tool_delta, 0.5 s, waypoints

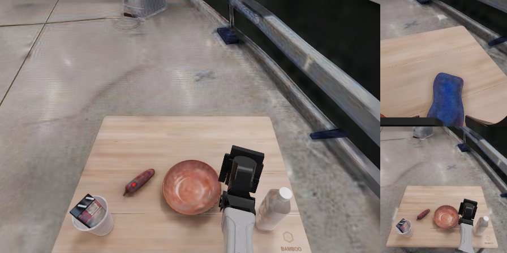R 163 667 357, 27 52 81, 95 1 -32, 69. Camera 741, 0 75 66, 100 1 0

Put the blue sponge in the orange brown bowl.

R499512525496504500505
